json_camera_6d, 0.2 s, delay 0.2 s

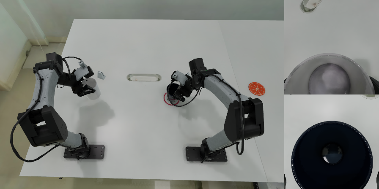R 198 -22 916, -40 23 89, 52 -74 43, 98. L -262 -49 837, 57 14 81, 47 75 -46, 80. Camera 899, 0 -50 -87
{"right": {"position": [0.198, -0.022, 0.916], "rotation": [-0.754, -0.634, -0.172, 0.522, -0.737, 0.429], "gripper": 0.098}, "left": {"position": [-0.262, -0.049, 0.837], "rotation": [0.670, -0.645, -0.367, 0.472, 0.752, -0.460], "gripper": 0.080}}

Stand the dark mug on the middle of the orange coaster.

{"right": {"position": [0.187, -0.021, 0.936], "rotation": [-0.746, -0.650, -0.147, 0.543, -0.721, 0.430], "gripper": 0.098}, "left": {"position": [-0.262, -0.050, 0.837], "rotation": [0.670, -0.645, -0.367, 0.472, 0.752, -0.460], "gripper": 0.073}}
